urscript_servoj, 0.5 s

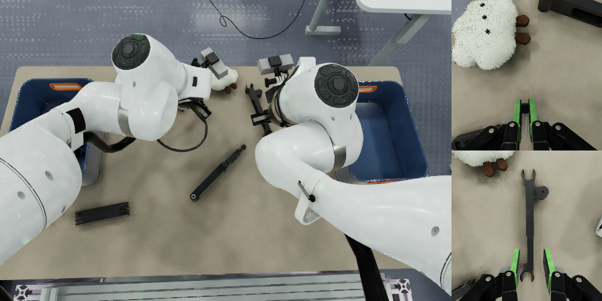R joints 40 21 -17 -115 10 155 2, 628 -141 58, 35 11 -93, 29 -96 0, 36. L joints -26 35 -1 -93 -15 147 38, 674 41 31, 23 -29 -93, -78 -62 -1, 13. Camera 300 3 717, 33 -4 -94, -2 -100 3
servoj([0.7024, 0.3655, -0.2942, -2.0127, 0.1757, 2.7006, 0.0350]) # right
rq_move(154) # right
servoj([-0.4495, 0.6023, -0.0196, -1.6287, -0.2597, 2.5598, 0.6651]) # left
rq_move(219) # left

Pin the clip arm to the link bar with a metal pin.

rq_move(156) # right
servoj([-0.4383, 0.2409, -0.0261, -2.1873, -0.3232, 2.7580, 0.6699]) # left
rq_move(255) # left
